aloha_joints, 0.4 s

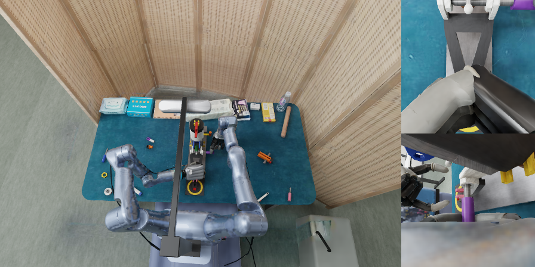R joints 94 -103 57 0 95 73 -161, 417 -83 114, -68 52 -51, 58 -3 -81, 16, tips -8 104 113, -23 116 143, -29 85 92, -45 83 82, -60 78 70. L joints -76 -89 14 -103 73 58 72, 310 0 103, 41 2 -91, 0 -100 -2, 68, tips 0 82 129, 14 138 146, 19 65 66, 34 65 59, 50 71 53. Camera -83 -48 1322, 46 2 -89, 5 -100 0
[-1.331, -1.552, 0.248, -1.792, 1.268, 1.007, 1.255, 0.71, 0.000, 0.082, 0.129, 0.014, 0.138, 0.146, 0.019, 0.065, 0.066, 0.034, 0.065, 0.059, 0.050, 0.071, 0.053, 1.635, -1.800, 0.994, 0.001, 1.651, 1.278, -2.804, 0.16, -0.008, 0.104, 0.113, -0.023, 0.116, 0.143, -0.029, 0.085, 0.092, -0.045, 0.083, 0.082, -0.060, 0.078, 0.070]

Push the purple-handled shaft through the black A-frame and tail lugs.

[-1.331, -1.552, 0.248, -1.792, 1.267, 1.007, 1.255, 0.79, 0.000, 0.083, 0.128, 0.014, 0.138, 0.146, 0.019, 0.065, 0.066, 0.034, 0.065, 0.059, 0.050, 0.071, 0.053, 1.636, -1.801, 0.997, 0.002, 1.657, 1.286, -2.797, 0.00, -0.008, 0.104, 0.113, -0.023, 0.115, 0.143, -0.029, 0.085, 0.092, -0.045, 0.083, 0.082, -0.060, 0.078, 0.070]
